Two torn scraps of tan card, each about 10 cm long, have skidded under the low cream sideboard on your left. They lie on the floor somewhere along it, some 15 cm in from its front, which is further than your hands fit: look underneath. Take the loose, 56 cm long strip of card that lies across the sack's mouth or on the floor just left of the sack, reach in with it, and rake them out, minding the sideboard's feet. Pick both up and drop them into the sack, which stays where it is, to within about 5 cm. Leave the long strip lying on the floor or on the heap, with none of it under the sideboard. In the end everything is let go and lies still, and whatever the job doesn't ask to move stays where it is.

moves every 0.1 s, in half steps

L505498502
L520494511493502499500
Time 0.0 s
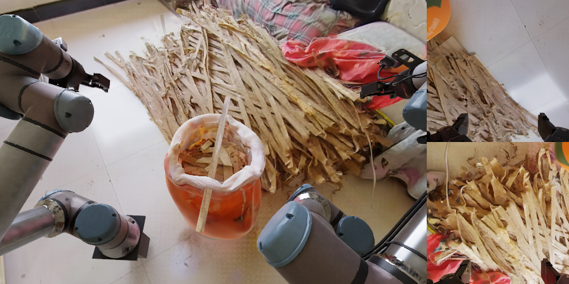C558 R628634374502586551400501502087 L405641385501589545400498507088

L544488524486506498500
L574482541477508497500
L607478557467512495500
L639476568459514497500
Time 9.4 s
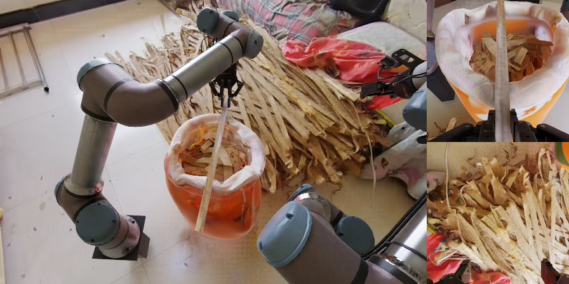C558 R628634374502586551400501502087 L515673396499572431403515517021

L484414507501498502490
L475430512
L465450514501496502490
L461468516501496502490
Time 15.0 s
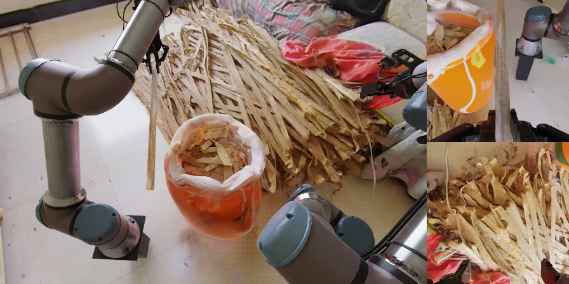C558 R628634374502586551400501502087 L446657424507578438401501490021

L482500508
L484500507
L485502507501498502490
L485502507
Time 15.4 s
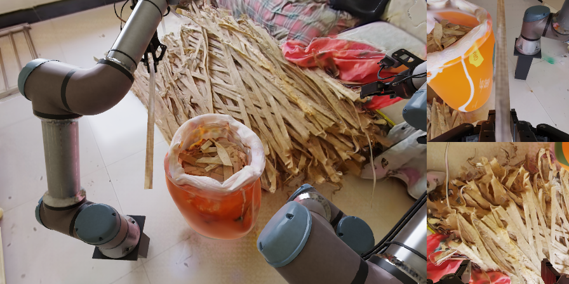C558 R628634374502586551400501502087 L444657424507578438401501489021

L487502506
L487502506
L489502505
L491502504
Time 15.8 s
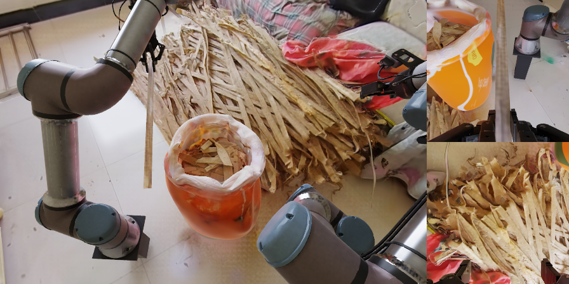C558 R628634374502586551400501502087 L442657425507579439401500489021

L491502504500498500490
L491502504
L493502503
L493502503
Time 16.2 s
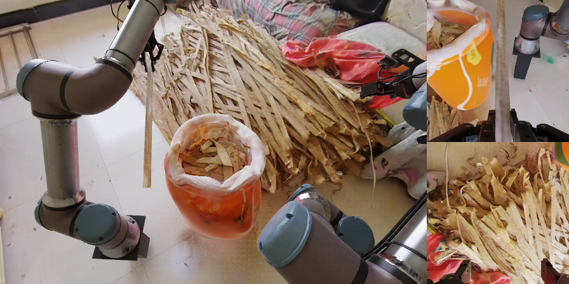C558 R628634374502586551400501502087 L441657425508579439401500488021

L493500503
L494500505
L494500505
L491502504
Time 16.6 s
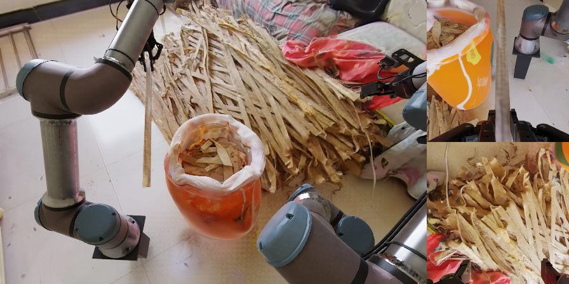C558 R628634374502586551400501502087 L441657426508579439401500488021

L493502503500498500490
L495502502
L496502502
hold
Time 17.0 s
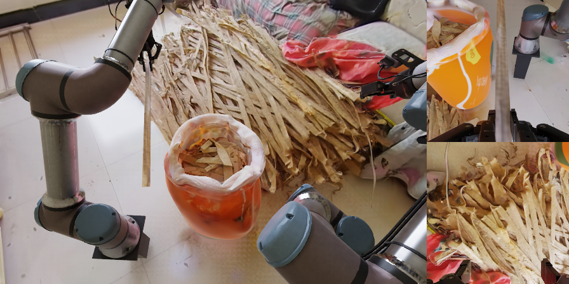C558 R628634374502586551400501502087 L440657426508579439401500487021

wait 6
L489520514501504502490
L454576548503512503490
L397662593504524505490
L324762635505538506490
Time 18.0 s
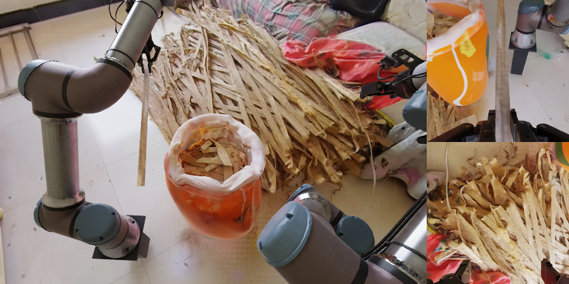C558 R628634374502586551400501502087 L435665431505579439400500491021

L342732616502534505490
L376678585502526504490
L330734589498534505490
L365684566500526504490
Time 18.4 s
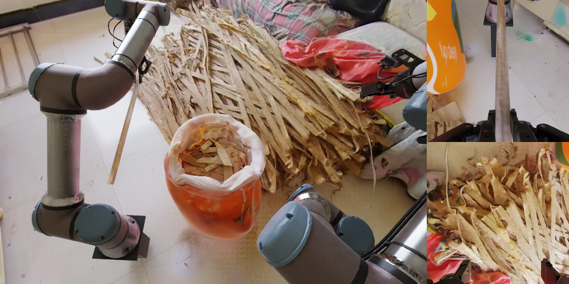C558 R628634374502586551400501502087 L416692444495580440400498505021

L285782578496542506490
L324728558496534506490
L364676540495526504490
L303746531492536506490
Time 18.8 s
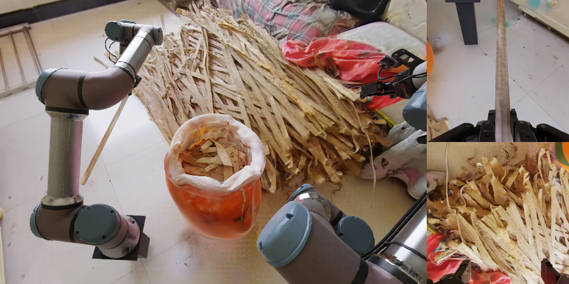C558 R628634374502586551400501502087 L396720452485579441402496518021

L344694519493528503490
L372656513493522503490
L309728497489534505490
L347682493491528504490
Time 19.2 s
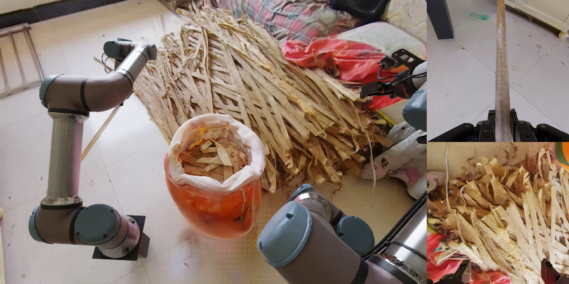C558 R628634374502586551400501502087 L377743454477577440405495530021

L274766467483540506490
L320710468485532505490
L364658472488524503490
L333696447484528503490
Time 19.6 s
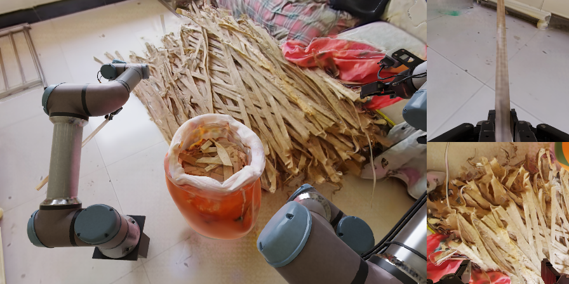C558 R628634374502586551400501502087 L355768451468573440410495543021

L374650454486522502490
L335692428481528502490
L373648439484522503490
L367656426483524501490
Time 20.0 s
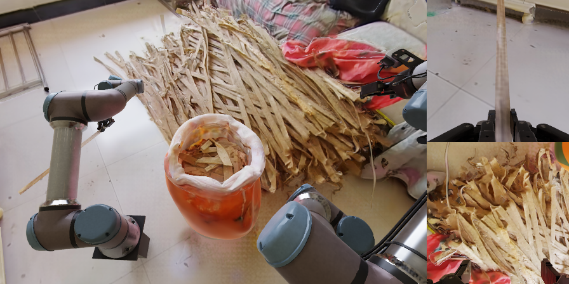C558 R628634374502586551400501502087 L338788444461569439415498552021

L390630434486520502490
L419594449489516501490
L447562465492510502490
L471534480496506500490
